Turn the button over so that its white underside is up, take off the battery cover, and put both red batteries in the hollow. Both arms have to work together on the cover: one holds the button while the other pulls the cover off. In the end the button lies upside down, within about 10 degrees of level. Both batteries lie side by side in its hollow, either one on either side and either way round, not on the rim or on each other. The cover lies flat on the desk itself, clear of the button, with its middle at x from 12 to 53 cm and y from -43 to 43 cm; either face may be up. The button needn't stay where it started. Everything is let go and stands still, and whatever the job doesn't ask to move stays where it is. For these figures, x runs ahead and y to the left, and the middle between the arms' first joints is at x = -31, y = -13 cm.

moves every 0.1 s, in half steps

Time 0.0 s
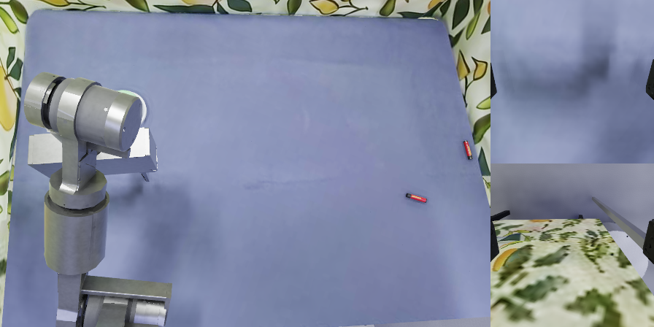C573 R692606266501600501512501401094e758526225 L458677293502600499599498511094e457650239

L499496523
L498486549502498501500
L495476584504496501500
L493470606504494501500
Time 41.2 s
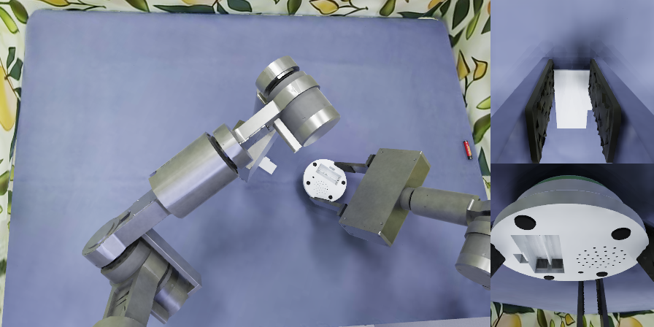C573 R559682295451581532447501416078e643664226 L524688308505600497553500585020e470634258

hold
L501500498500500500521
L501500498500500500521
L500500500500500500509
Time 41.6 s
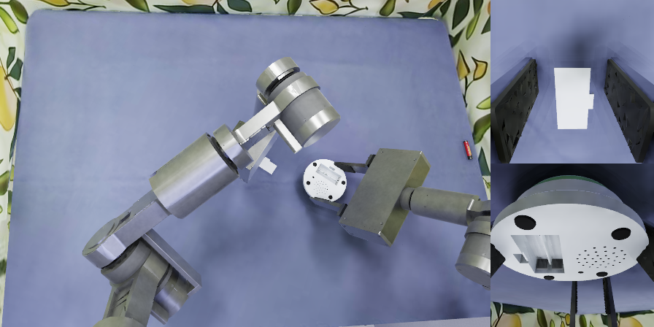C573 R559682295451581532447501416078e643664226 L524688308505600497553500585040e470634258

hold
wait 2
L502478501
L500456500
L475436505
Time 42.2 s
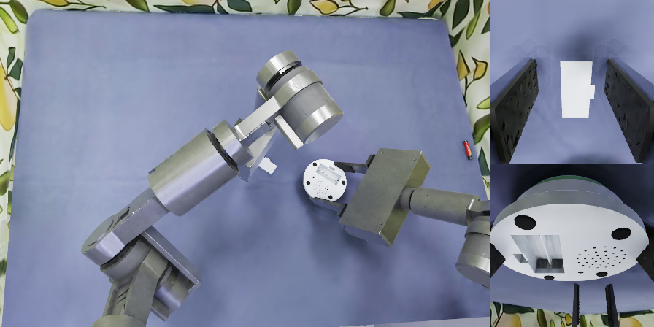C573 R559682295451581532447501416078e643664226 L524683307505600496553501585040e469632259

L451424510
L430430517
L419440519
L426452517
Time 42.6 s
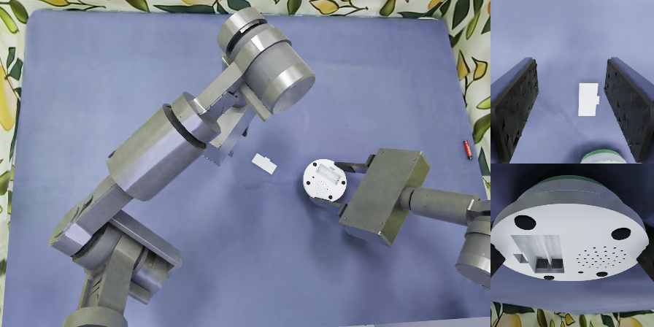C573 R559682295451581532447501416078e643664226 L510669311505600496553501585040e462625262

L440460513
L460474509e485490502
L471482506e494496500
L487492502
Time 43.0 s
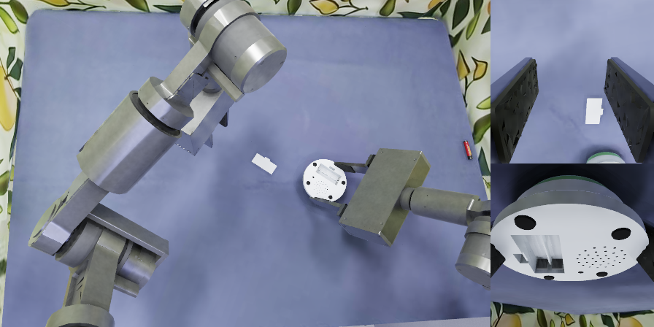C573 R559682295451581532447501416078e643664226 L502664312505600496553501585040e457623262

L498498501
hold
hold
R500500500500500500517
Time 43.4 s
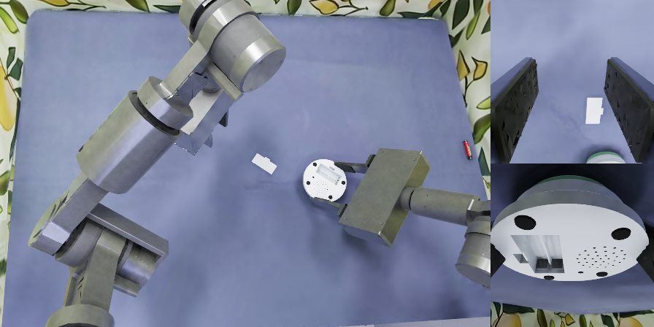C573 R559682295451581532447501416082e643664226 L502664312505600496553501585040e457623262

R500500500500500500517
R500500500500500500508
hold
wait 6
R508484494e499500502
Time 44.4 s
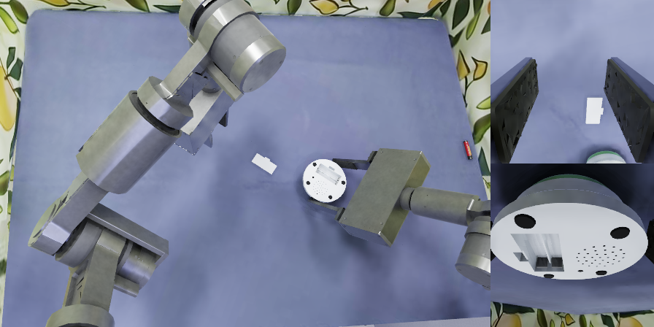C573 R559682294451581532446501416094e643664226 L502664312505600496553501585040e457623262

R528448483e496496507
R544426473e493494510
R537440476e495494509
R516474488e499498504
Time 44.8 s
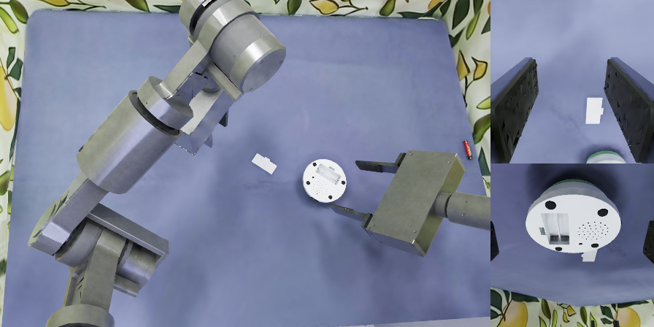C573 R567671290451581532446501416094e642663228 L502664312505600496553501585040e457623262

R502496499
hold
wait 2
R511504503499498496500e501498504
R539518508498494485500e500494515
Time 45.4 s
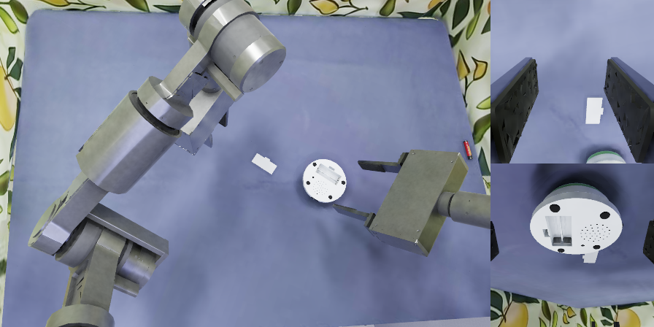C573 R569672291453583531447502415094e642663229 L502664312505600496553501585040e457623262

R574530512495490469500e498488529
R601534512489486459500e496482543
R619530509485482454500e496478549
R626518498480480454500e495476551
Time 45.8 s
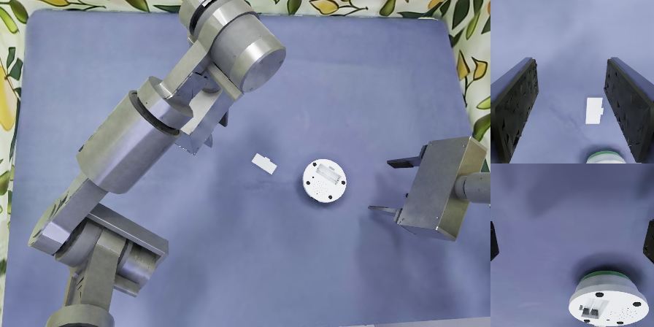C573 R591679292478596519459509409094e641659237 L502664312505600496553501585040e457623262

R620504490477478460500e496474549
R605492484477480466500e496476543
R580486484480484475500e496480534
R547490489488490486500e498488520
